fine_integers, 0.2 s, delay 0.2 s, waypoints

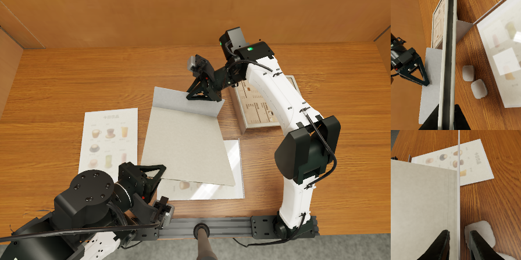R 390 40 213, -15 83 -53, 96 -1 -28, 18. L 144 108 307, 55 -60 -58, -57 24 -79, 8. Camera 67 29 793, 34 0 -94, -1 -100 0
38980,4036,21275,-16808,-14175,-6080,1788,14370,10831,30667,-12552,22940,-13116,847

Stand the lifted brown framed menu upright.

39212,3860,21146,-16816,-14430,-6096,3980,14472,10790,30746,-12501,22946,-13051,0
